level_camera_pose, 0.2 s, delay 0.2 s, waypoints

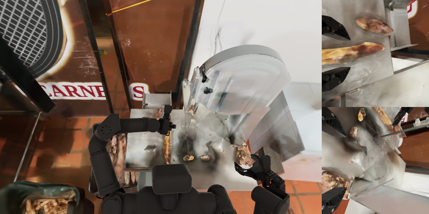R 477 1061 361, -30 60 74, 92 -2 39, 108. L 66 1159 620, 16 86 48, 97 -6 -22, 66. Camera 1735, 1 83 55, 100 -1 0
R619765340470560574592498539108 L516790405516586548597494478066

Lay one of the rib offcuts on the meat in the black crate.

L504790428515586549598496479066
